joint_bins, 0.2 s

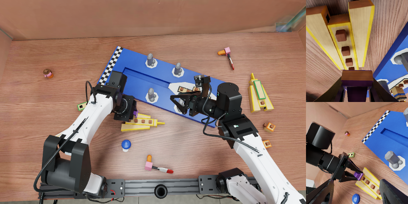R joints 14 64 43 -7 -41 28, 297 -63 256, 50 79 -37, 43 -59 -68, 57. L joints -15 97 66 -53 20 -93, 291 106 102, 1 -36 -93, 97 -22 9, 31. Camera 32 32 909, 36 -1 -93, -4 -100 0

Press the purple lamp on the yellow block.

128 128 128 128 128 128 156 116 129 127 136 139 103 48
